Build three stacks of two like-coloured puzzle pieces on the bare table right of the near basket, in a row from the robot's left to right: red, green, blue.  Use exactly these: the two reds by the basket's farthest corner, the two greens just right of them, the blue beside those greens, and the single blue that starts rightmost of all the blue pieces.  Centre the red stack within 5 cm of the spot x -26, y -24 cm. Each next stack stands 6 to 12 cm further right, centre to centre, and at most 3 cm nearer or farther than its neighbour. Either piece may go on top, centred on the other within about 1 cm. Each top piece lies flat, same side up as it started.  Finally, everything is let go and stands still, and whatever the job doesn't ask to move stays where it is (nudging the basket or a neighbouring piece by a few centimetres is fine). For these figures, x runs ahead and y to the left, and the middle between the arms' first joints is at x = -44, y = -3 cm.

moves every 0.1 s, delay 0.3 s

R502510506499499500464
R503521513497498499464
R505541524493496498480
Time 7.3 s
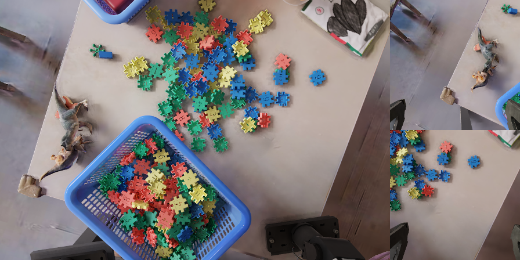C595 R583569241493590544600504507090 L408564221493588547599502510090

R507554533490494497500
R510563540487492496500
R512565543487490494500
R512565544486489494500
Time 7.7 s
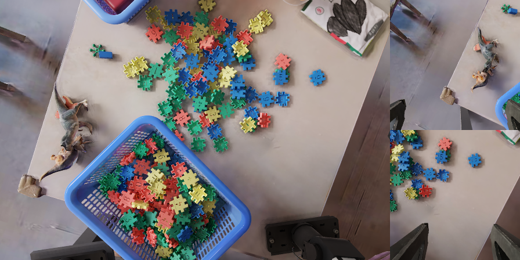C595 R584577245492592538600505509054 L408564221493588547599502510090

R512565542485488493500
R513563543486488493500
R513560544487488493500
R512556542489489494500
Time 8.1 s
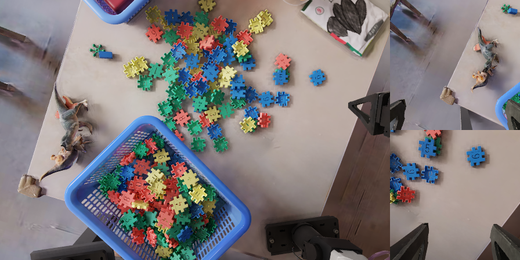C595 R587600257493598519599504516054 L408564221493588547599502510090

R510553539489490495500
R508540532493492496500
R506528526495494498500
R503513512496496499500
